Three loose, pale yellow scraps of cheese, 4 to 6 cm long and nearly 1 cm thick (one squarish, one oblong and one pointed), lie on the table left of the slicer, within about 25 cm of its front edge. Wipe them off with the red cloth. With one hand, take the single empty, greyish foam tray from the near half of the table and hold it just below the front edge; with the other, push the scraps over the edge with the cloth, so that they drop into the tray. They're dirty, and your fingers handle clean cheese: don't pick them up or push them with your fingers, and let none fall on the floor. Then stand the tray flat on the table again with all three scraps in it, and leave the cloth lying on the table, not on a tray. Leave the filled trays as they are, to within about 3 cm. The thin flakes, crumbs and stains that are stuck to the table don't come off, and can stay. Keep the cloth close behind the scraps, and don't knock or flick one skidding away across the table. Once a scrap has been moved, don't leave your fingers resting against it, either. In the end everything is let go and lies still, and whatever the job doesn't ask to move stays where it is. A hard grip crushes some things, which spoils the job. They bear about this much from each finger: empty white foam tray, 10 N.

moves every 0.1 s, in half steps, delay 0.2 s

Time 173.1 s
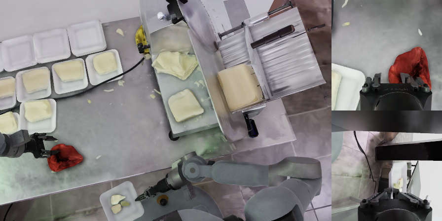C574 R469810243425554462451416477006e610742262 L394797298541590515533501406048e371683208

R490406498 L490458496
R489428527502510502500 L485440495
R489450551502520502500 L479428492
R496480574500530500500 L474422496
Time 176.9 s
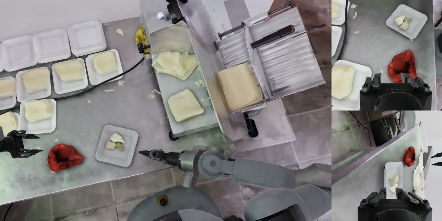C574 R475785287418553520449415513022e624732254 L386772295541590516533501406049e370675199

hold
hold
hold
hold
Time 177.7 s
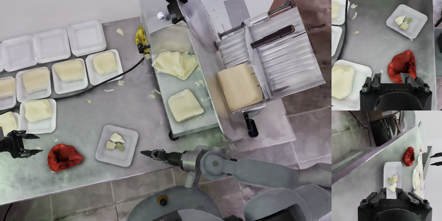C574 R476784287418553520449415513022e625730254 L386772295541590516533501406049e370675199

hold
hold
hold
hold
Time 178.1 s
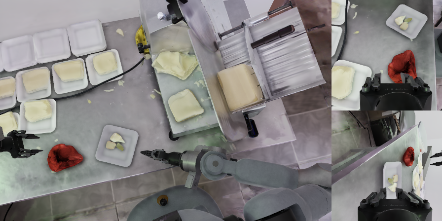C574 R476784287418553520449415513022e625730254 L386772295541590516533501406049e370675199

hold
hold
hold
hold
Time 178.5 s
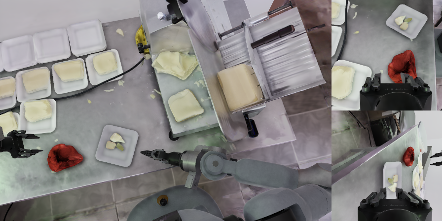C574 R476783287418553520449415513022e625730254 L386772295541590516533501406049e370675199

done
